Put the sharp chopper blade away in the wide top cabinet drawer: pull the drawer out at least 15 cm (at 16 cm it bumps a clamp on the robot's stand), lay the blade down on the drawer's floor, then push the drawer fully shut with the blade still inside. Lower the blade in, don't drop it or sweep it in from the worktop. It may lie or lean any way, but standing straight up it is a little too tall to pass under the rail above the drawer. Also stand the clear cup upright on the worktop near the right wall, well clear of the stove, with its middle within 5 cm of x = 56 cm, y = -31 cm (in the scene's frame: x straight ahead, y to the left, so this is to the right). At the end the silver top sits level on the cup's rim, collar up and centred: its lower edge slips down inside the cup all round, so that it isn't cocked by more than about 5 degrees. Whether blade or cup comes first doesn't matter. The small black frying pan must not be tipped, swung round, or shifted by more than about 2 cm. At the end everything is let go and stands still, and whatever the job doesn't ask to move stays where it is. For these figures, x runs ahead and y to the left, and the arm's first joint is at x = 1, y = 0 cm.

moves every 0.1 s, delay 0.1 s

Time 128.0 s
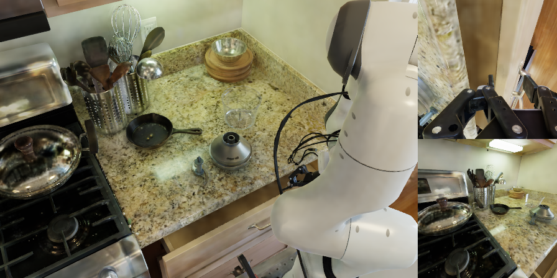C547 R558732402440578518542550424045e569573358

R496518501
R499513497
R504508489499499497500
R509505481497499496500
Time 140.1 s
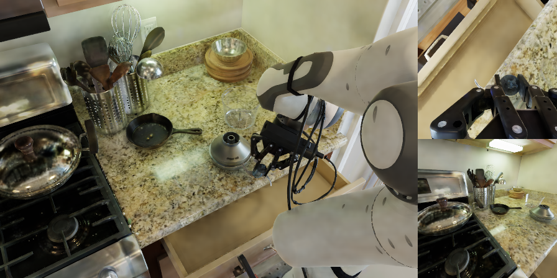C547 R533696397464592482411472536028e565568310

R583508516522458498490
R583510521521458497490
R573516522519462496490
R565522522516466496490
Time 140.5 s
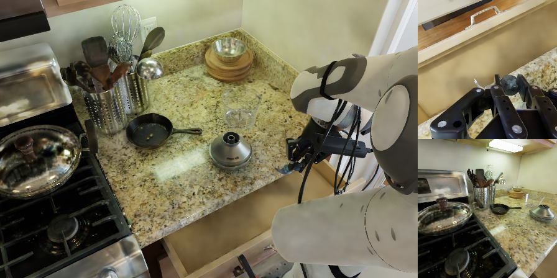C547 R560697401471595490406470487028e568569308

R546533517513475497490
R533541513510482498490
R518547510508488499490
R507551508507492500490
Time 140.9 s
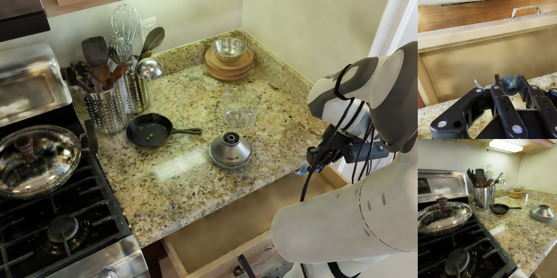C547 R574706405474596496411474463028e570568319

R502553506507495500490
R502554504506496500490
R504553504507496500490
R507551505508496499490
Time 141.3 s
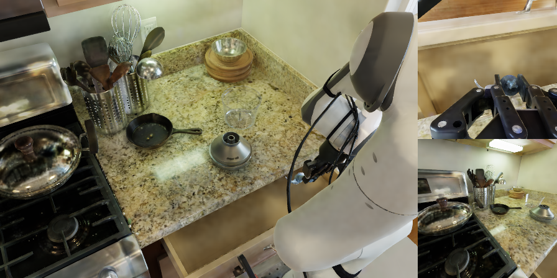C547 R573718407469595501413472460028e569567334

R509546512510496499490
R509542516512496499490e467524573
R505539520514495501490
R501536521515495504490
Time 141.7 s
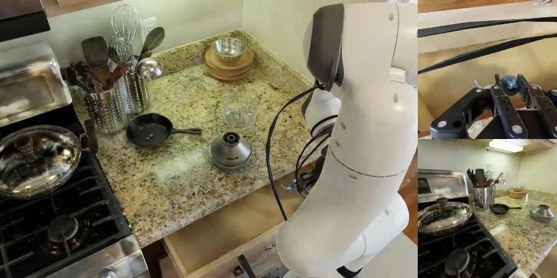C547 R571732409465593511414473458028e559572357

R501533520515496505490
R503530518514497504490
R505525513510498502490
R506522508507498500490
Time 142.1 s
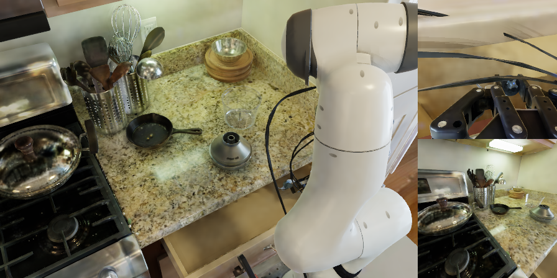C547 R568741415458588523416472453028e555579371

R506516504504498499490
R505512501503498498490
R505507500502498498490
R505503499502498498490
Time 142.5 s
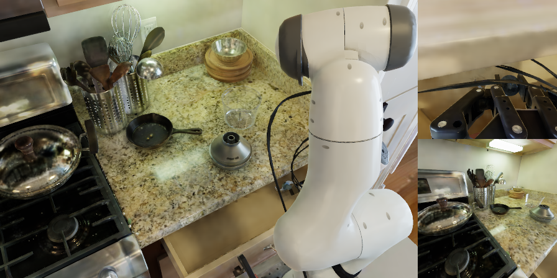C547 R568746416457587525417473452028e554583378

R505502498502498498519
R505502498502498498519
R505502497502498498519
R505502498502499498512
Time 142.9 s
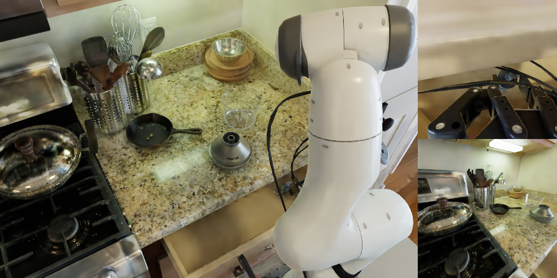C547 R569746416457587526417473451039e554584378

R504501498
R502500499
hold
hold
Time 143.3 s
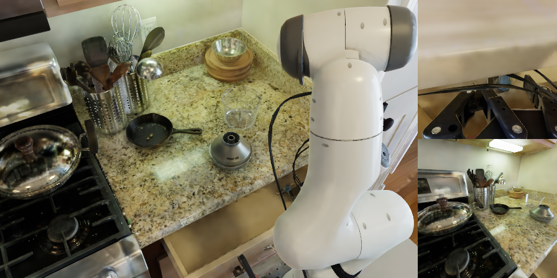C547 R570747416457586527417475450046e555584379

hold
hold
hold
hold
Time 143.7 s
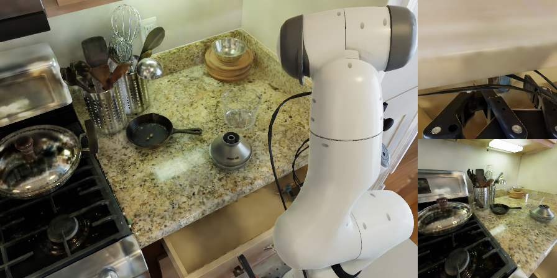C547 R570747416458587527417475450046e555584379

hold
hold
R500490498495500498500
R501482495491499497500
R502466491484499495494
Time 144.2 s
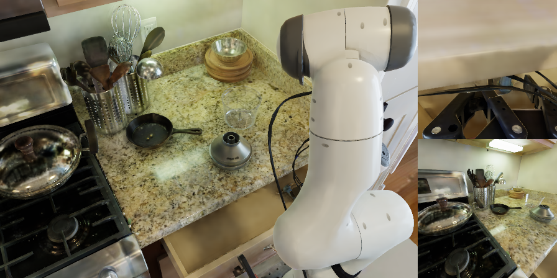C547 R571747416459587526417476450046e555584378

R501452487479499494494
R503441481481501495495
R504435473484503498500
R507441461489505501500
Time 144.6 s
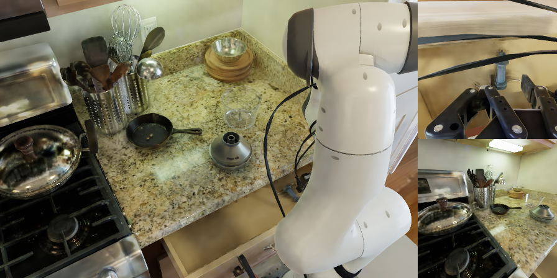C547 R574736413467594505416473453040e556576366

R510449452493505504500e556473391
R512465446498505505500
R513478444502504507500
R513491446504503507500
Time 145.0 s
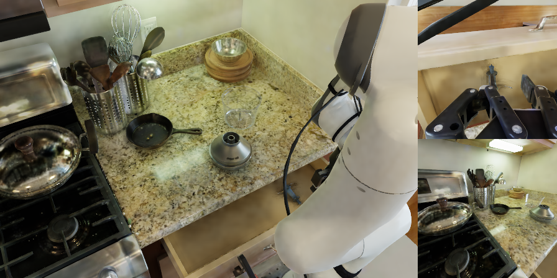C547 R581724401468595498415470457040e568568343

R515500449503503505500
R509514464503501504500
R505526476502500503500
R500536488
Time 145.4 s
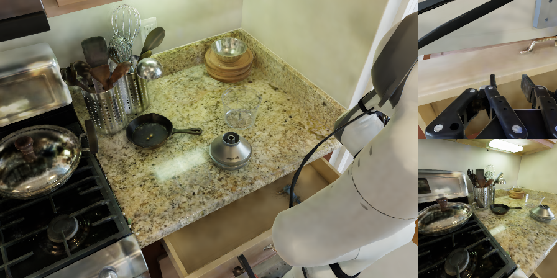C547 R585724389462592505415468458040e573568331

R503544492497498499500
R509544497495496496500e447524616
R511541501495495496500e452530606
R508531508495495498500
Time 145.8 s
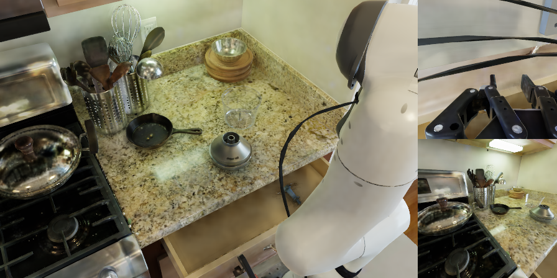C547 R582733387460591509415467459040e567570349

R503521512497497500500
R499514519500499502500
R494509525503500503500
R487510534506500505500
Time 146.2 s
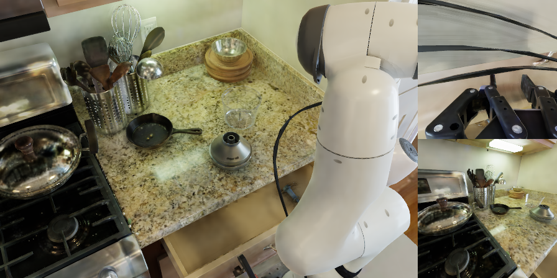C547 R582740389462593505416468457040e559575365

R480511545509500507500
R475514554511500509500
R473516557512500510500
R474519558512500510500
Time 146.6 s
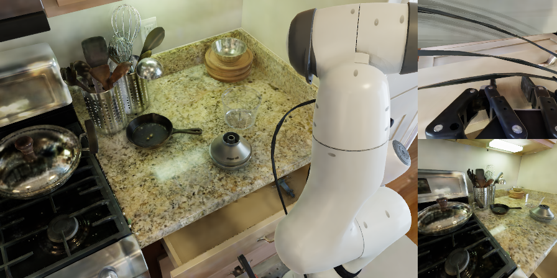C547 R577743398459590512417469454040e556579372

R475521556512500510500
R478521552512500509500
R479521549512500509500
R484517540510499508500
